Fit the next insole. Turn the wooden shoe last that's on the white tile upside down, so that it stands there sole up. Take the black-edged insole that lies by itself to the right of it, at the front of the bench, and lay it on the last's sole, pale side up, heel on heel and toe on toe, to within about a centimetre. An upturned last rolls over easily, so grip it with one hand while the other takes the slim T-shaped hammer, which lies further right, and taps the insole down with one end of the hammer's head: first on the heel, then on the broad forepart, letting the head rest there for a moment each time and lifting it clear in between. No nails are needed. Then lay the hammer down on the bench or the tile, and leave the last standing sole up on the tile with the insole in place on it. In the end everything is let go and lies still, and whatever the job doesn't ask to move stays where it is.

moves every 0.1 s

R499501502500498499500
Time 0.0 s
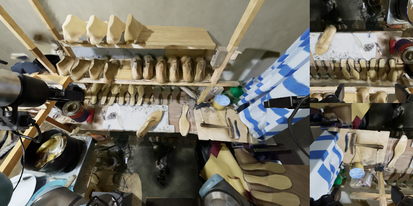C556 R607587305503588548400501503088 L425583313504586551400502505088

R496504507499493498500
R490509516497485495500
R482516526495476492500
R472523538494465489500
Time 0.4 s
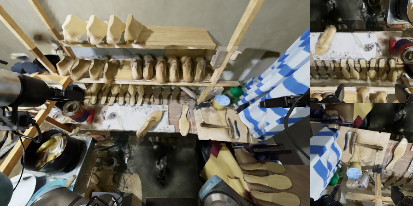C556 R605589308501589546400505492088 L425583313504586551400502505088

R460531549493456486500
R445539557493446483500
R428549564493438480500
R409558566493432478500
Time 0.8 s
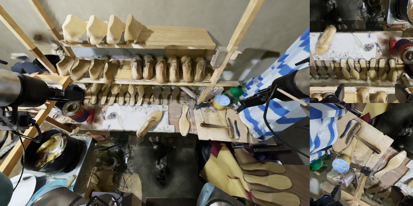C556 R593598321495592539414516451088 L425583313504586551400502505088

R424547551495446483500
R409554548495443482500
R393561542496439480500
R411550532497451484500
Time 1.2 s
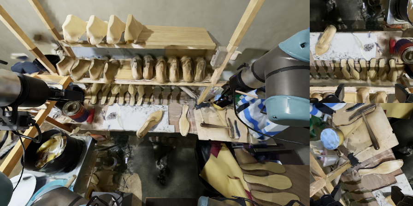C556 R572611334492595531451523416088 L425583313504586551400502505088

R393560527497444482500
R377568518498440481500
R399555512499451485500
R384563503499446484500
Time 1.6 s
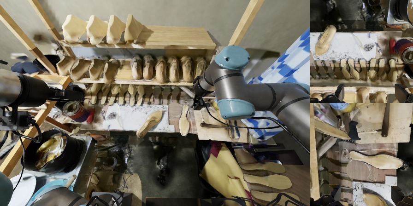C556 R546625339493596525497525403088 L425583313504586551400502505088

R375569491500443483500
R400555490500455487500
R392561480500452486500
R391563471501452486500
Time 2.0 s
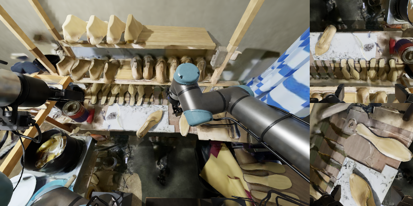C556 R520640337495597522539523411088 L425583313504586551400502505088

R415550475501462489500
R414551469501462489500
R422548466501465490500
R429544466501468490500
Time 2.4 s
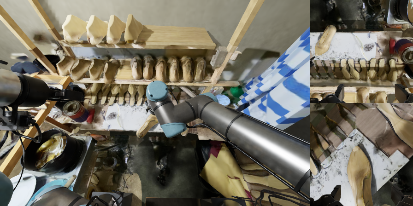C556 R498653330497598522568518429088 L425583313504586551400502505088

R444535471501474492500
R462524480501482495500
R477514488501489497500
R488507494501494499500
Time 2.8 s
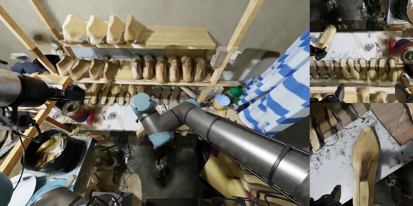C556 R488660324498598522580515442088 L425583313504586551400502505088

R494503497
R497501499
R499501499
hold
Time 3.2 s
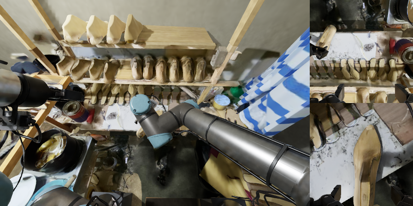C556 R487660324498597522581515443088 L425583313504586551400502505088

hold
R499516504500500499500
R500544512500501498500
R501559515
R501552513
R502537509
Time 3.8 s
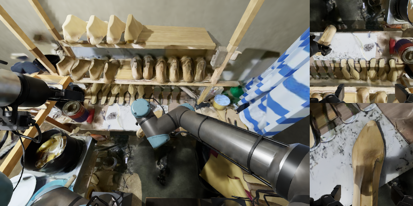C556 R487671326499597522581514443088 L425583313504586551400502505088

R502522505
R502511503
R501505502
R501503501
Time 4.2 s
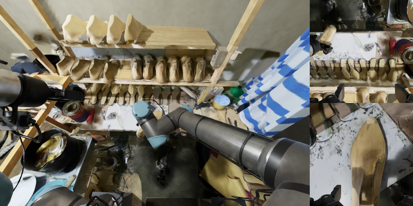C556 R487675327500597522581514443088 L425583313504586551400502505088

hold
hold
hold
R501500501500500500460
R501500501500500500460
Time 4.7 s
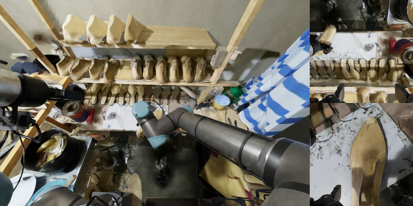C556 R487675327500597522581514443088 L425583313504586551400502505088

R501500501500500500460
hold
R500500501500500500460
R500500500500500500460
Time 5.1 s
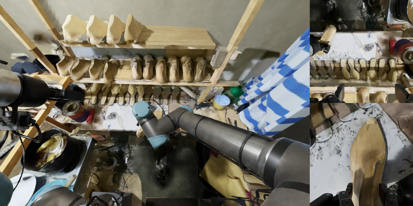C556 R487675327500597523581513443049 L425583313504586551400502505088

R500500500500500500460
R500500500500500500460
R500491500499500500460
R500481500499501501460
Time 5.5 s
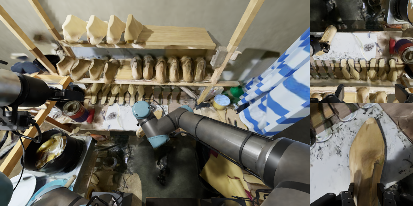C556 R487675327500598522581513443044 L425583313504586551400502505088

R501471500496503506460
R501461502493506511460
R502459503490509517490
R502459503487511520490
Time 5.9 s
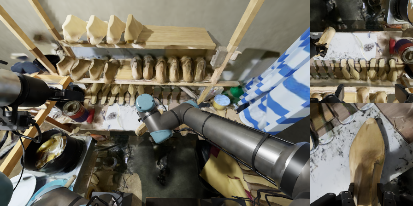C556 R488668328493598517577516439044 L425583313504586551400502505088

R503460504485512523490
R503460504485512524490
R503461504484513525490
R503461504484513525490
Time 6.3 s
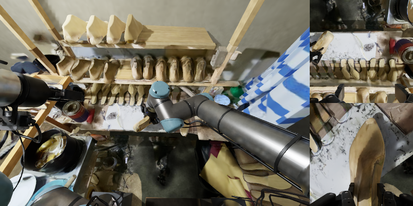C556 R489659328475597506567521429044 L425583313504586551400502505088

R504461505484513525490
R504460505484513525490
R504460505484513525490
R504460505484513525490
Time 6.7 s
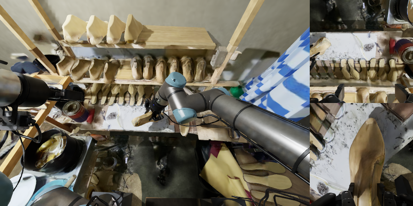C556 R490650329456590496554523419044 L425583313504586551400502505088

R503465504486512522490
R503469504488510519490
R502478503492507513490
R501486501495505509490
